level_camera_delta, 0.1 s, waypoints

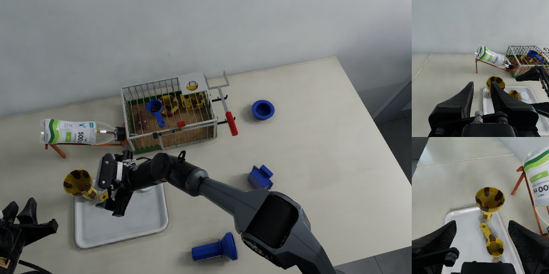R -259 727 243, -80 60 1, 1 1 100, 92. L -380 606 159, -18 46 87, 98 1 20, 32. Camera 864, 0 88 47, 100 0 0

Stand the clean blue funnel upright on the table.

R527503492499496494500 L501501500499501501500
